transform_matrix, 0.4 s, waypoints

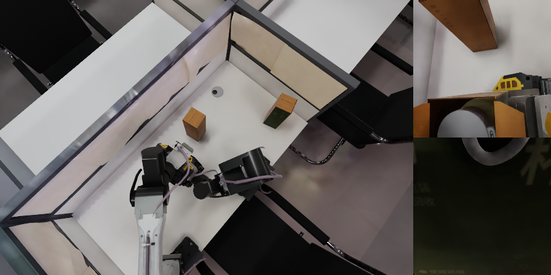R 244 -52 70, 96 11 -26, 12 -99 2, 66. L 243 -61 232, 24 -56 -79, -97 -10 -22, 89. Camera 75 -30 1009, 17 -19 -97, -74 -67 0
right matrix: 0.254 0.116 0.960 0.244 0.049 -0.993 0.107 -0.052 0.966 0.020 -0.257 0.070; gripper: 0.066
left matrix: -0.049 -0.970 0.237 0.243 -0.821 -0.095 -0.563 -0.061 0.569 -0.222 -0.792 0.232; gripper: 0.089

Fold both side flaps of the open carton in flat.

right matrix: 0.250 0.117 0.961 0.245 0.043 -0.993 0.110 -0.053 0.967 0.014 -0.253 0.072; gripper: 0.063
left matrix: -0.047 -0.977 0.208 0.276 -0.723 -0.110 -0.682 -0.048 0.690 -0.182 -0.701 0.238; gripper: 0.090
